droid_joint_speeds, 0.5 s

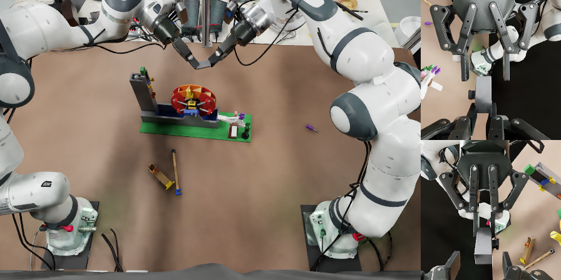R joints 47 25 -25 -84 75 80 -49, 438 -17 437, -58 73 -36, 53 0 -85, 56. L joints 9 30 -47 -86 -45 94 39, 431 39 431, -62 -68 -39, -54 0 84, 22. Camera -186 -5 1092, 45 -1 -90, 1 -100 2

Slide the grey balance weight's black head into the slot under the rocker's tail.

[0.01, -0.01, -0.01, -0.03, 0.01, 0.01, -0.01, 0.82, 0.00, 0.00, 0.00, 0.00, 0.00, 0.00, 0.00, 1.00]
